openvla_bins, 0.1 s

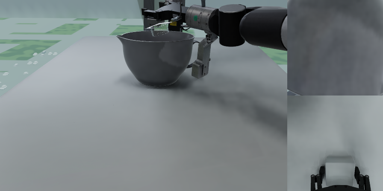R 104 -128 1427, -4 97 23, -83 -16 54, 66. L 31 -233 1108, -66 -28 69, -74 38 -55, 57. Camera 313, 0 -96 -29

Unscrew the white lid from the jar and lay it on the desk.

128 126 128 128 128 129 255 125 130 121 144 135 110 59
